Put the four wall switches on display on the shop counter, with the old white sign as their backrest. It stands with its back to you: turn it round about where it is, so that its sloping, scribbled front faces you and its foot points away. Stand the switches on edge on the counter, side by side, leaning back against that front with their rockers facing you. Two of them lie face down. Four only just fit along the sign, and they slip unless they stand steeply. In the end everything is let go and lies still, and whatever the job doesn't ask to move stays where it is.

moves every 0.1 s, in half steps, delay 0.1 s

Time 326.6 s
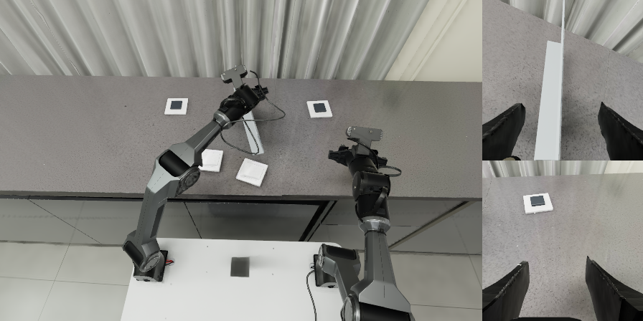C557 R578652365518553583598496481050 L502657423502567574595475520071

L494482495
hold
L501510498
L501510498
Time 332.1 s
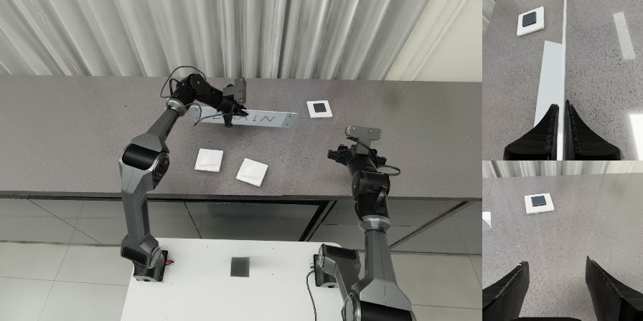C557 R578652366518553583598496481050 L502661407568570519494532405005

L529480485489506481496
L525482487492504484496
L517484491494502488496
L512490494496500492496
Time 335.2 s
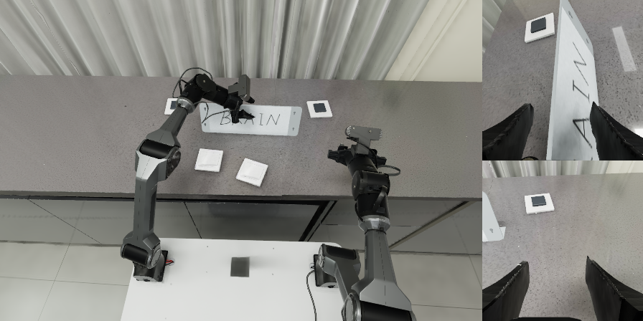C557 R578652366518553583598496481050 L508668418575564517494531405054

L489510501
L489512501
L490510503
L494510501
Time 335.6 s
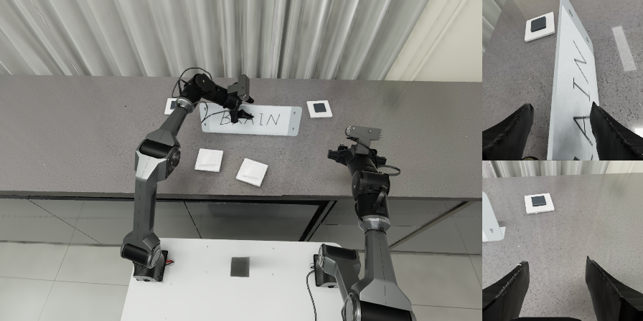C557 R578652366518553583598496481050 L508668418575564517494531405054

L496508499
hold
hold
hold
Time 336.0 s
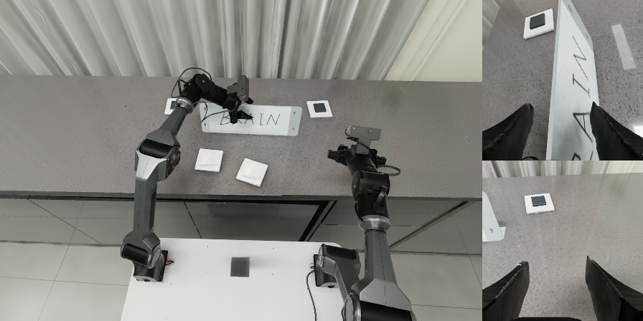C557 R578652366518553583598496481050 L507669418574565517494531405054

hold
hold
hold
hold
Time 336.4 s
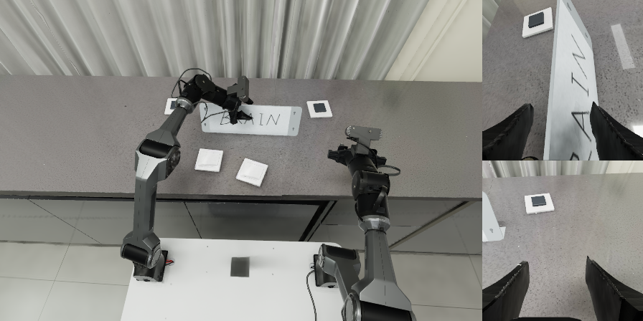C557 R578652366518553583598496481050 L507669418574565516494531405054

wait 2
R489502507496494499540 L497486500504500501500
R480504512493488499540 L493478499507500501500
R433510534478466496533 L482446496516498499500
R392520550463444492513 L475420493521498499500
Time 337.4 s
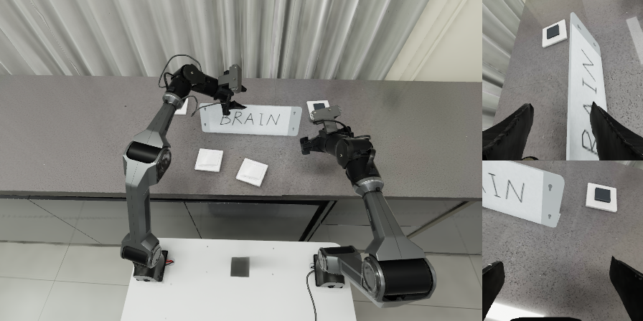C557 R552655377487572569595489529097 L500652417573563529498544410054

R311540479459408484500 L352410501493414487500
R314540459461408485500 L332426491488404483500
R336536443467416487500 L324458469486400479500
R356530431470422489500 L324484456486398476500
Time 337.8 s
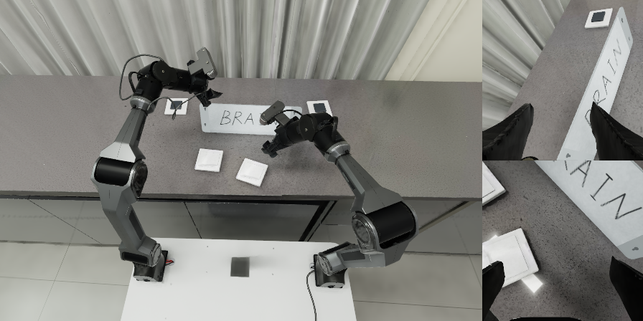C557 R520661378466585540567492574097 L476636413556562555539539417054

R398528433476442489500 L327512442490402474500
R430528440479458488500 L334530434492404474500
R466540453479476484500 L344548424498410473500
R485550463480486480500 L352560417502412474500
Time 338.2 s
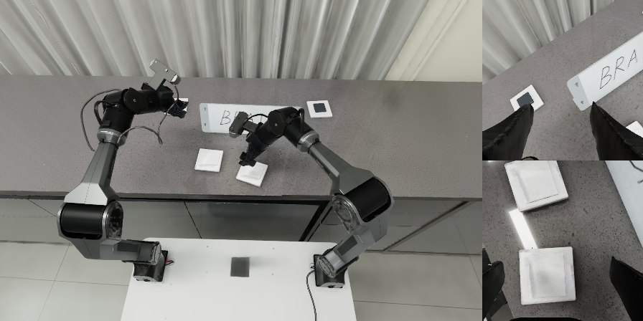C557 R502668372462590520541497591097 L449637397529562573582524447054

R499556469481492475500 L367568417507420475500
R505556471482496474500 L379572418510424477500
R509538472485498481500 L402564437512438484500
R512522471487500485500 L420554453513450487500
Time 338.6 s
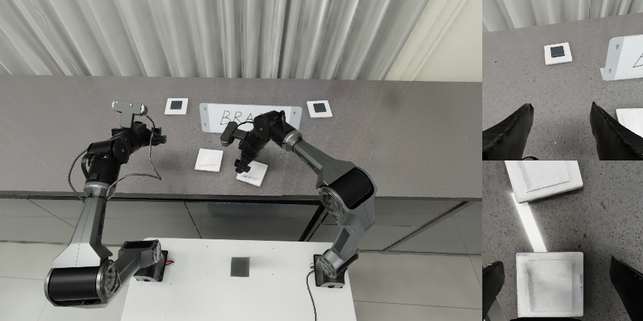C557 R499678372472595513537498593097 L429647377504559581599509489054

R515504471490500490500 L444532481512468494500
R516494469492500494500 L460518502510480500500
R518490471492498494500 L475508519505490506500
R516488469491498495500 L479504527504494508500
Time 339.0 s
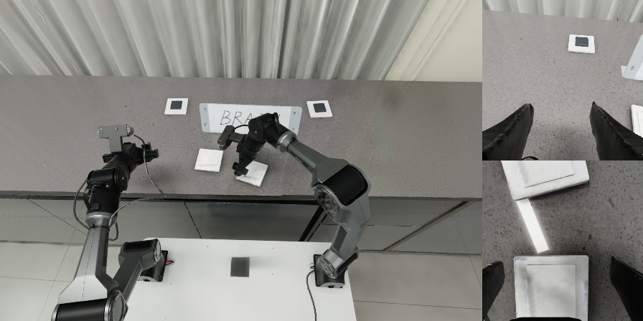C557 R498681372475596511537499593097 L422653368493556583600501508054

R516488469491498495500 L484502531503498510500
R516488469492498494500 L485502532501500511500
R515490474494498495500 L485502532501500511500
R512490481 L485502532501500511500
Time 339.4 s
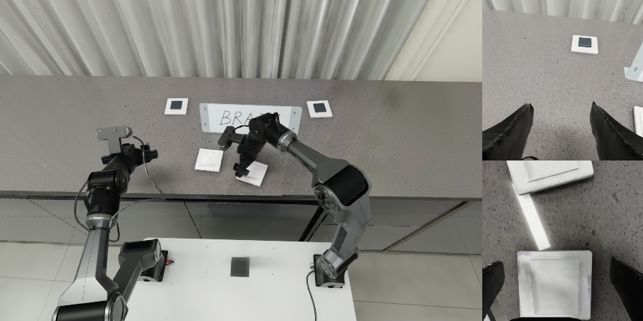C557 R500681370476597509537500593097 L422653368491555583600501510054

R507496488 L489502527501500508500
R503502492 L494502521
R502504497 L497500513
L499496507
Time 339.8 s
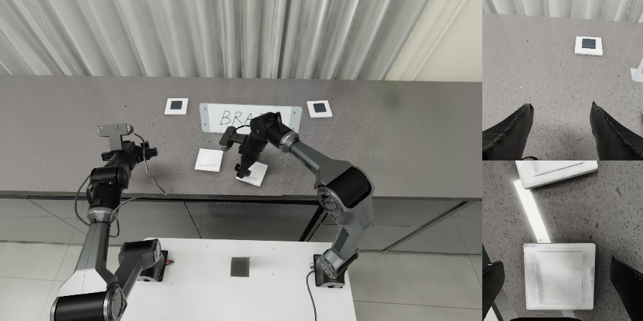C557 R501680369477597508537501593097 L420654371489555583599505510054

L500494503
hold
hold
hold
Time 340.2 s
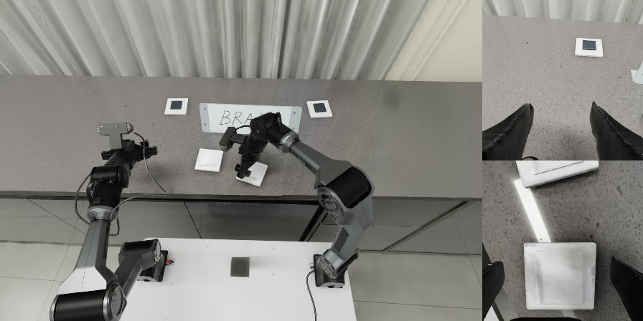C557 R501680368477597508537501593097 L420653372489554583599505510054

hold
R500506500
R500512500
R498530503
R494544508501500498500
R493550509
R493552512
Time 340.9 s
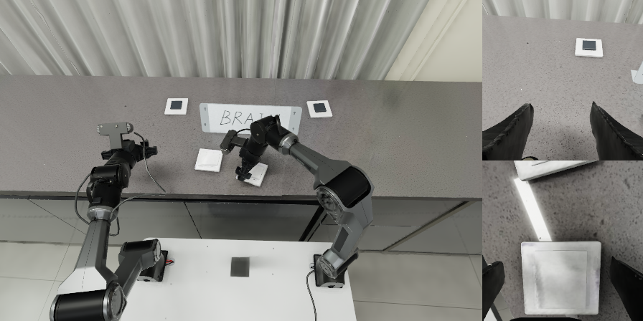C557 R501684368478597507537502593097 L420653372489554583599505510054

R493538509
R494524508
R495512506
R495508506
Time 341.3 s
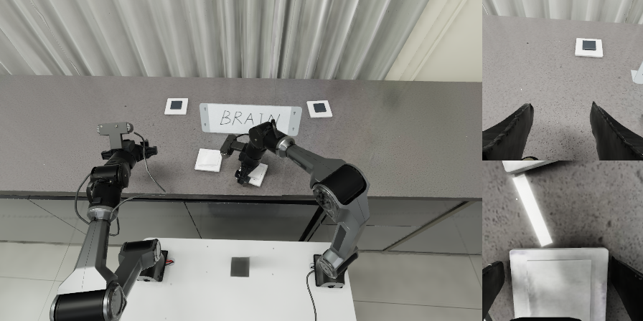C557 R501689368479597507538502592097 L420653372489554583599505510054

R496506505
R496506505
R498506506
R496506505
R496504505501500498460
R498502503501500498460
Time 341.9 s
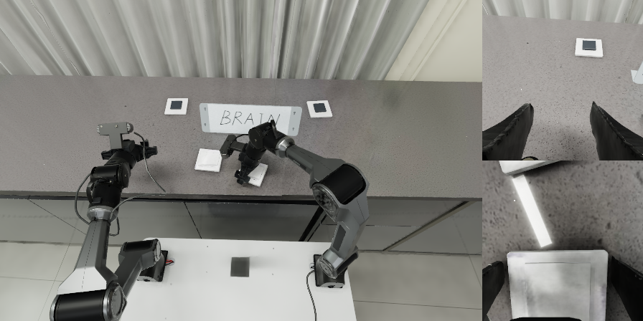C557 R501690369478597507538501592091 L420653372489554583599505510054

R499500502500500500460
R499500502500500500460
R499500502500500500460
R502490501
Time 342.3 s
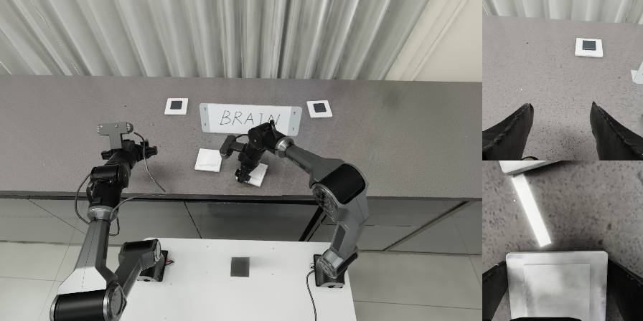C557 R500690369479597508538501593086 L420653372489554583599505510054

R502482501
R504456498502500504490
R505430496
R490420510515508519490
R478418526526514535490
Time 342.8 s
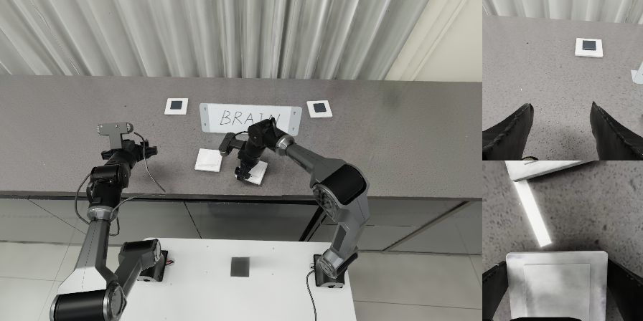C557 R500686369478597508537500593086 L420653372489554583599505510054

R468406548543528556490
R462390565553538572490
R479372575561548578490
R499360583566554582490
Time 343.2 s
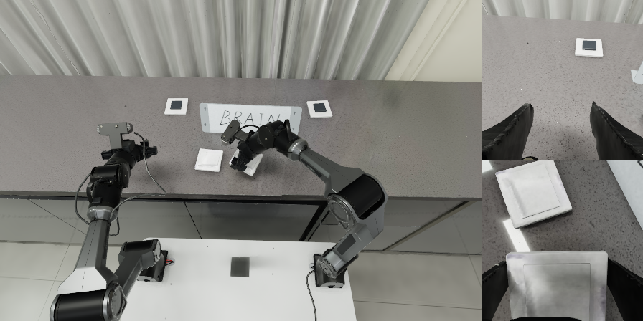C557 R495673375456584532549492587086 L420653372489554583599505510054

R532370589565564579490
R561380594562570576490
R598416592558578565490
R626442588557584557490
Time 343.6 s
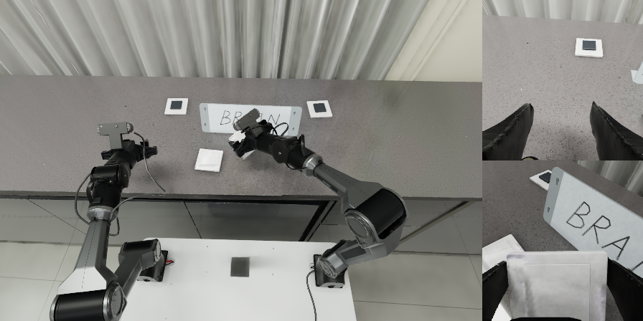C557 R499661387448550569577493564086 L420653372489554583599505510054

R657472575555588540490
R677490559553590526490
R667492533547580514490
R653486512543570506490
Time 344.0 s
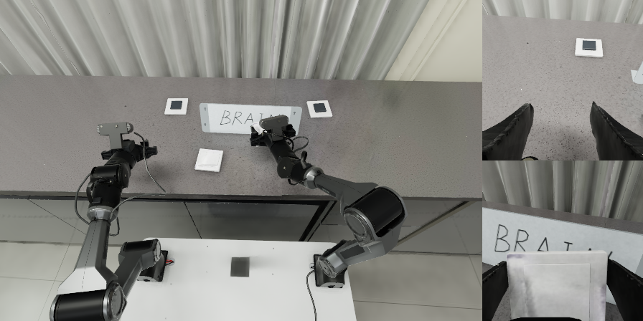C557 R521663397479525594597500522086 L420653372489554583599505510054

R612478509536550503490
R580476511531534499490
R544488524526518500490
R525498532521510499490
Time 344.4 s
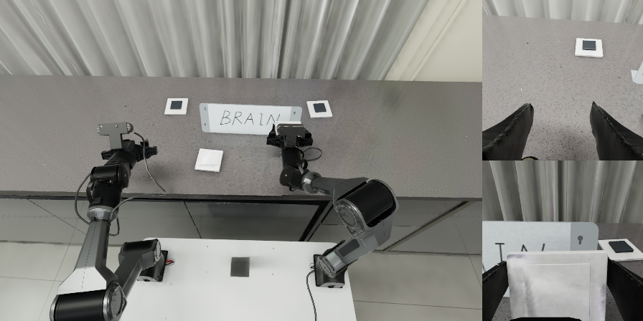C557 R538666399504514599600500496086 L420653372489554583599505510054

R513502535518504499490
R507494536520500498490
R505476529521500499490
R503462522524500498490
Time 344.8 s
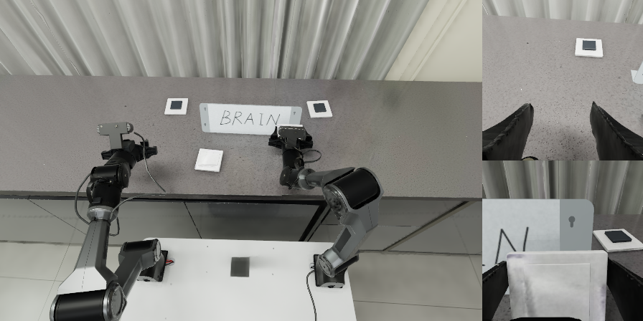C557 R540675403507516598600499493086 L420653372489554583599505510054

R502454514524500498490
R504450511523502500490
R504450508521502499490
R504450508521502499490
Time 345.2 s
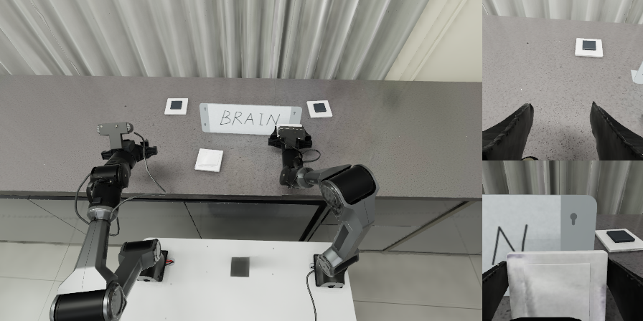C557 R540675404507515599600499493086 L420653372489554583599505510054

R504452508521502499490
R504456508518500499490
R504468505513500500490
R502480501508500499490
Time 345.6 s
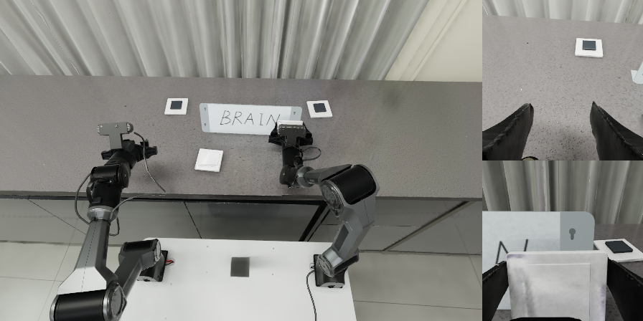C557 R540671405507509599600499493086 L420653372489554583599505510054

R500488500
R501494498
hold
hold
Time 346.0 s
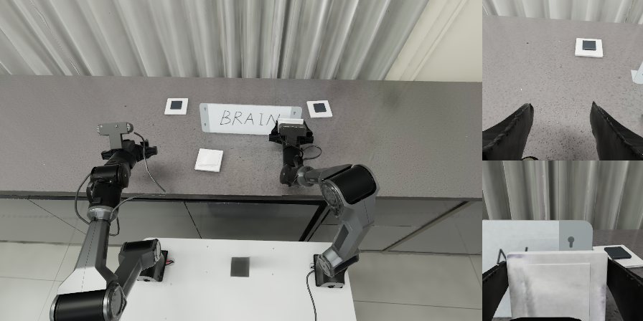C557 R540670405507506600600499493086 L420653372489554583599505510054

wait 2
R499502502
R500504503
R500508510503500502490
R499514517
R500520520505498504490
R498522522
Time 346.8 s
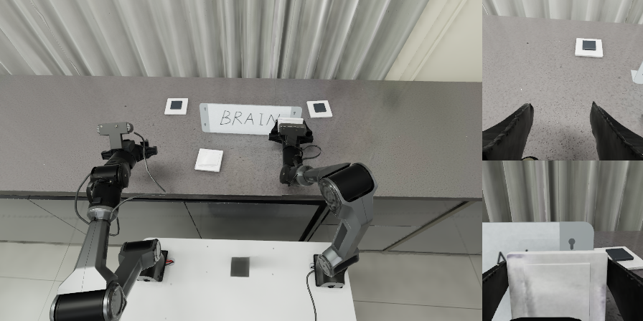C557 R540670407507504600600500493086 L420653372489554583599505510054

R499522517
R499522512
R499520507
R501518506
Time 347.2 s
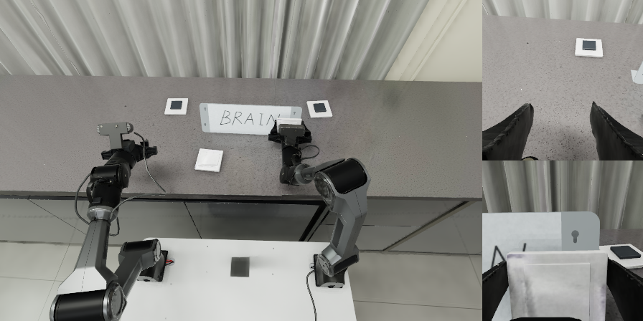C557 R540674409505504600600501494086 L420653372489554583599505510054

R502510504
R505502504
R506502502
R504502501
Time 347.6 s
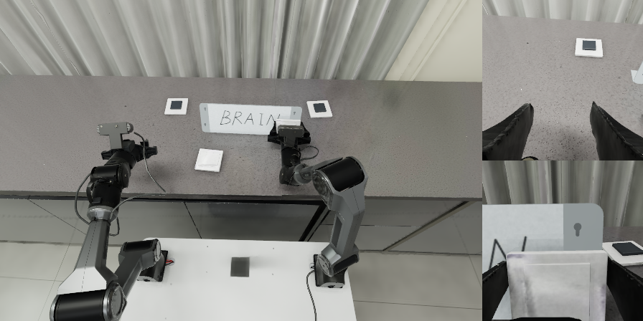C557 R539675409505504600600501495086 L420653372489554583599505510054

R504502501
R504502501
R504502501
R504500501
R504500501
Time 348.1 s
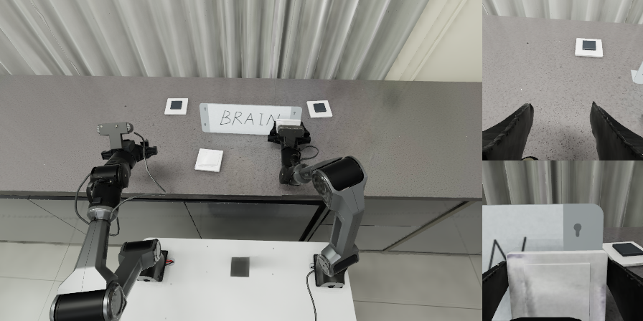C557 R539675410505503600600501495086 L420653372489554583599505510054

R503500500
R504500498
R504500498
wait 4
R503498500503502500514 L500494510498500499511
R503498500503502500513 L501488518496502499511
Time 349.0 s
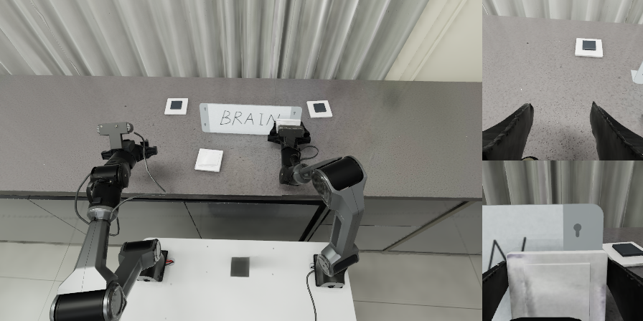C557 R539675410505503600600501495086 L420653372489554583599505510057

R503498500503502500510 L505472565490504497506
R501490498 L507460605482504496500
R500484490 L514460645478506496500
R499480482 L517478668472506493500
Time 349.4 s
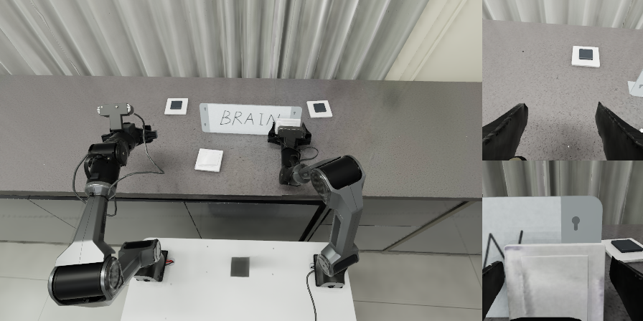C557 R540677410506505600600501494097 L421647384492559580600504507065

R498470460504500501500 L523498672474506495500
R494458442503498502500 L527518671472504496500
R501448453497494508500 L532542657472504496500
R512450471490490510500 L535556644474504498500
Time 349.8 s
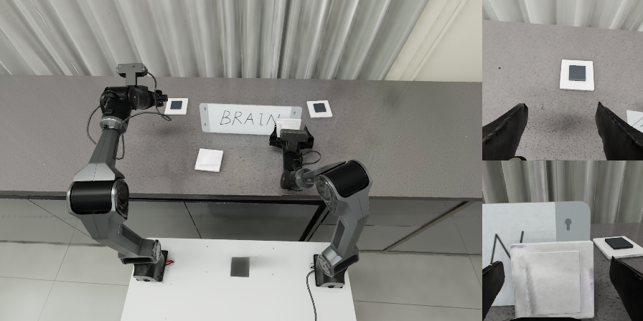C557 R541673403507504600600503493097 L425649416497572570600502503065

R528454484475484513500 L533560614480502497500
R538472487456476514500 L531554587482502496500
R546482467445476505500 L522538553488500499500
R553484448442478500500 L515522529
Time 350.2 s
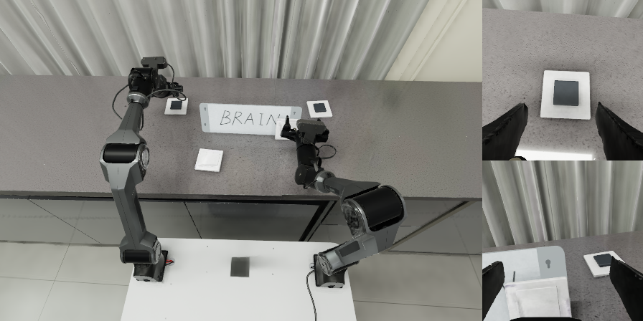C557 R550658400504507600599512495097 L431667438499582558600501500065

R567492418439488490500 L507512513
R581500393437498486500 L501508508
R582516376435506482500 L498502509507500501500
R580528367437514484500 L498504506507500501500
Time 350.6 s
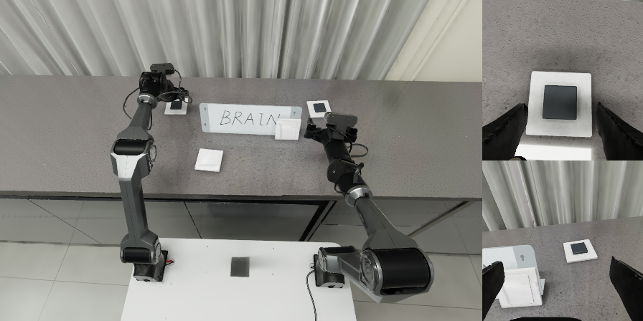C557 R565649387503527596599509494097 L432678443500584555600500500065

R570540384441520487500 L497490500507500501500
R559546401447522489500 L496472495507500501500
R533546435458514498500 L497456490507500501500
R520544458466510501500 L497448488507500501500
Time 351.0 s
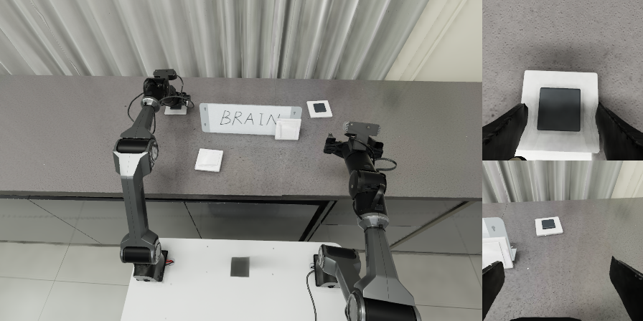C557 R576647370515542590599497484097 L432685445500584554600500500065

R508544476471504505500 L497448488507500501500
R502544484472502506500 L497448488507500501500
R500542487474500505500 L497448488507500501500
R496542489474500505500 L496452489507500501500
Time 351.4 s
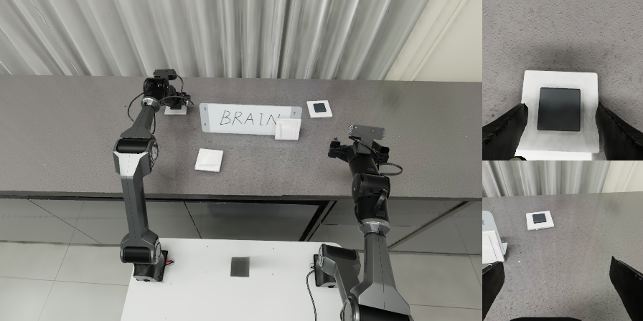C557 R579647367519544588598496481097 L432684445500584554600500500065

R496542489475500506500 L496462492
R495542491474500508500 L498480493
R496540492475500506500 L498494496
R496536492479500504500 L497502498
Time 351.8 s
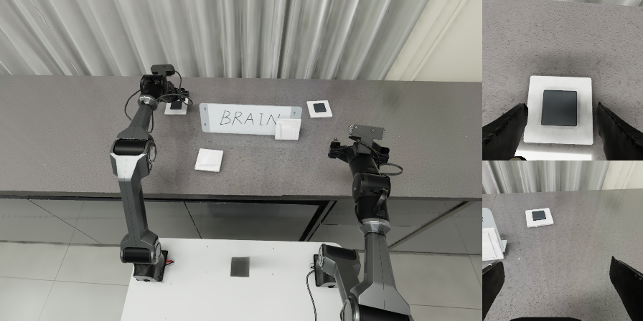C557 R579648367519546586598496481097 L433678444500582557600500500065

R496530492485500503500 L498504499
R498522493490500503500
R501514496494500501500
R501508498
